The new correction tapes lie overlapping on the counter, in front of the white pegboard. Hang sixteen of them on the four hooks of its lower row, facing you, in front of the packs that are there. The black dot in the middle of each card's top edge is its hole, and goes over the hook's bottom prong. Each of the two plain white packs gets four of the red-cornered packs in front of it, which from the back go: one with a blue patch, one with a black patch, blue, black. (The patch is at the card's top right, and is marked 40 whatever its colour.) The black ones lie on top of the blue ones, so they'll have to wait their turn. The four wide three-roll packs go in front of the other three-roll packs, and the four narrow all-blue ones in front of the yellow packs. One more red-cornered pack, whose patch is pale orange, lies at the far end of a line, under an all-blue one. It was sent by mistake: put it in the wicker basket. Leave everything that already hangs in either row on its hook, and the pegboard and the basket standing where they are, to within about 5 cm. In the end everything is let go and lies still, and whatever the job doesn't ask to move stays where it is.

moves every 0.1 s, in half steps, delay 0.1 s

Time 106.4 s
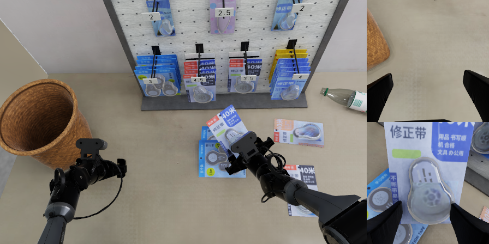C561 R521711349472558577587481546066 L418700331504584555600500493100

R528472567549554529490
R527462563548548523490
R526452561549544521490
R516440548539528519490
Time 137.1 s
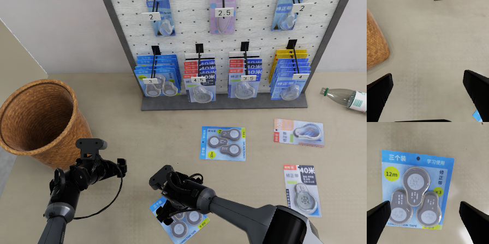C561 R474719305492600505572503569099 L418699332504583555600499494100

R584460616507452504500 L556520459484486478500
R587464621509448504500 L566526449481482475500
R586466623509446504500 L569528445479482475500
R583464626513446507500 L574528442477478475500
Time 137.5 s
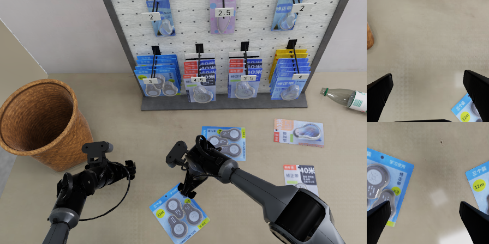C561 R487715324487599506553502585099 L427701327510586551599487503100

R579468625515446507500 L576528441476478477500
R577478617515448507500 L577528439476476477500
R573482610517452508500 L575528438474476478500
R560484593515458505500 L573526438474476478500
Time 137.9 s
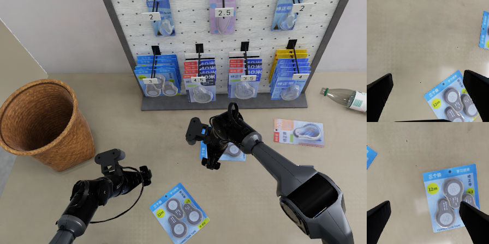C561 R500711345480598509527496596099 L441704319516589543595474517100

R550484580515464505500 L573526438474476480500
R531486546509476504500 L571526437475476482500
R514490519503486503500 L568524439475474484500
R503492505500494500500 L564526440474474486500
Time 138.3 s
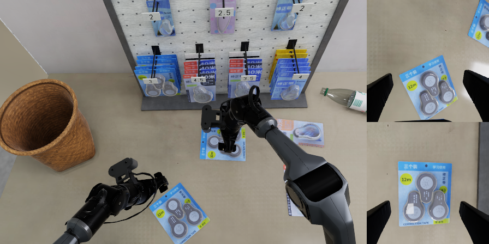C561 R508710357476596513510489599099 L454706310523591535588465533100

R500492500 L562526442474474486500
R500492500 L556526447475476491500
R500492500 L551524452477478491500
R500494500 L545522463483482494500
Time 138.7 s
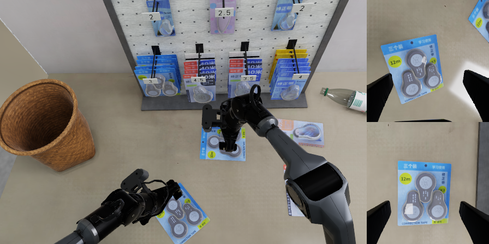C561 R508709357475596513509489599099 L465708301526593526579464549100

L541516470487484495500
L526510483493490496500
L513506495498494500500
L506504501
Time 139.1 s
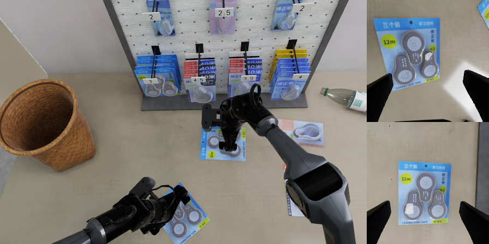C561 R508709357475596512509490599099 L470710296527594522573465559100

L504506501
L502506500
L502504500
hold
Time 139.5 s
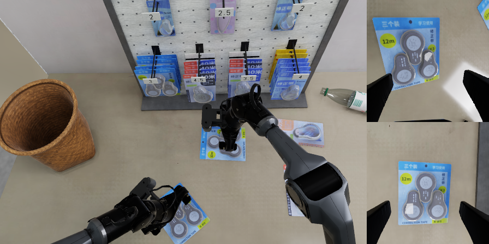C561 R508709357475596512509490599099 L471710296527594522573465559100

hold
hold
hold
hold
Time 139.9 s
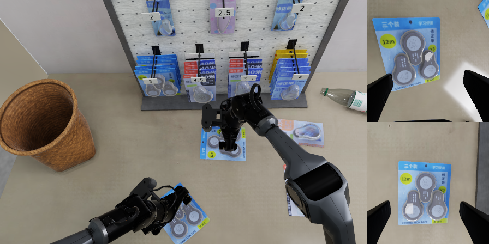C561 R508709357475596512509490599099 L471710296526594522574465558100

R503520505496500499500 L502520500492502507500
R507538508494500499500 L502540500487502514500
R510564510491502496500 L500562500481502522500
R512580511487504495500 L500576500478500528500
R508580510487504495500 L500578500476500528500
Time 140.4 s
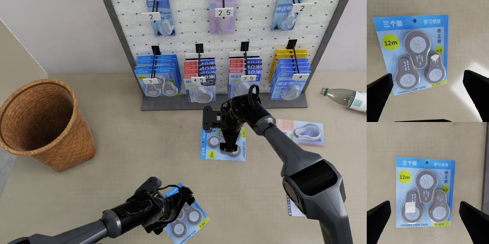C561 R509716358477597508509494599099 L471718296518597515577477559100

R507574506489502496500 L498572500478500524500
R503556505493502496500 L498556500484500519500
R500542502494502499500 L496544499487500514500
R499526504 L496528499492498509500
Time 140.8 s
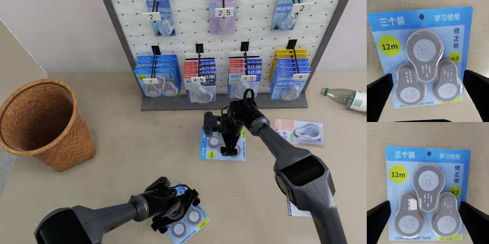C561 R510728358480598502510500600099 L471729296504600504579495561100

R500516502498500500500 L497518497494498507500
R498508502 L497508497
R498502502 L496504499
L497502497
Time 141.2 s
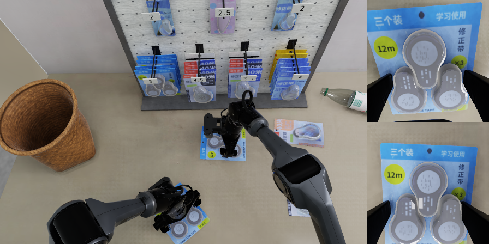C561 R510731358481598500510502600099 L471732296501600501579499561100

R497498503 L497500497
L497500497
L495500497
L497500497
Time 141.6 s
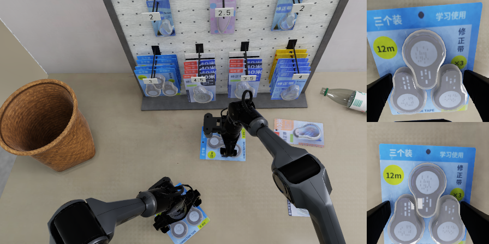C561 R510731359481598501510501600099 L471732296501600501579499561100

hold
R500502500500500500460 L498500500498500500460
R500502500500500500460 L498502500498500500460
R500502500500500500460 L498502500498500500460
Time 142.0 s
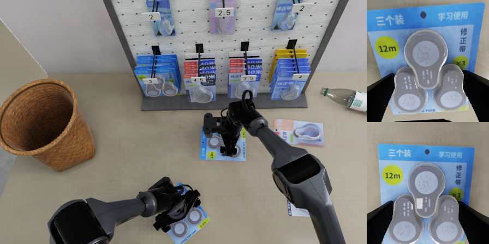C561 R510731359481598501510501600089 L471732296501600501579499561092

R500502498500500500460 L498502500498500500460
R500494498500500500460 L498494500500500498460
R500486498502500500460 L498486498503500495490
R500468498503500503490 L500468500508500490490
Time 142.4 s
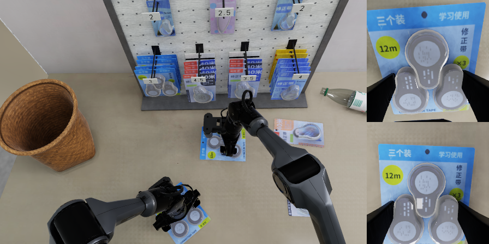C561 R510731359481598501510501600087 L471732297501600501579498561090

R500448500507502504490 L500450500514500484490
R508442490508508500490 L494444517521508480490
R516444481510516494490 L485448534527516477490
R528458465507524487490 L476454556537528481490
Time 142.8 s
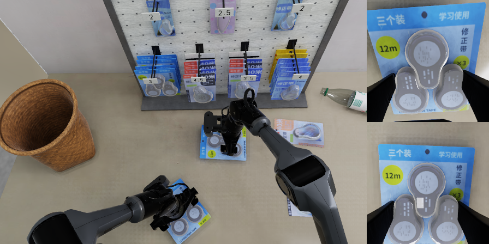C561 R511726358480598503511500599087 L471725298510599508580487559090

R531468460508528483490 L474456572545536483490
R533474450508532481490 L475456589552540487490
R533478444510534482490 L473458598559542492490
R528482436512538484490 L471458606564542499490
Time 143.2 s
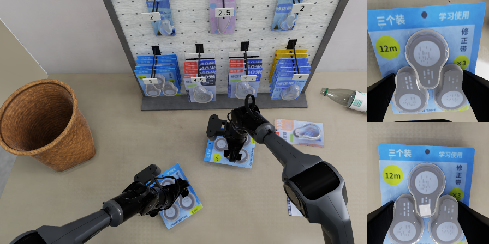C561 R517722350490599506527497596087 L466719309521594527586469539090

R523486433511538488490 L472458611568542506490
R516488428510540492490 L475456617573540514490
R510490424509542496490 L480454623576538518490
R505492421508544502490 L486456624577532525490
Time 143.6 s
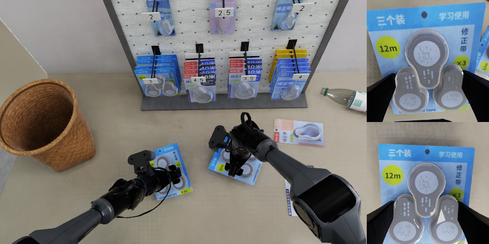C561 R521721337500600510547491588087 L461713327528581552593464507090

R501494418509544504490 L490454625578526527490
R497496418509542506490 L487450626578512529490
R493496419509542508490 L485444628576502527490
R491498418508540510490 L488434624574492526490
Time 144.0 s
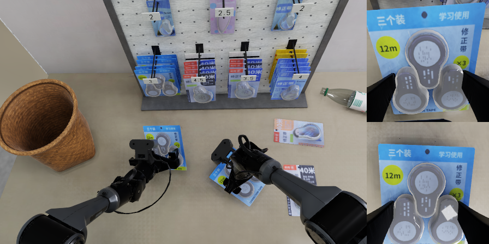C561 R521721323502599511567490574087 L460709347527560575596480482090

R489498420508540512490 L489426620573488524490
R486498423507538514490 L488420606568482519490
R485500425507536516490 L490418592562482515490
R482498431507530516490 L492418568548486506490
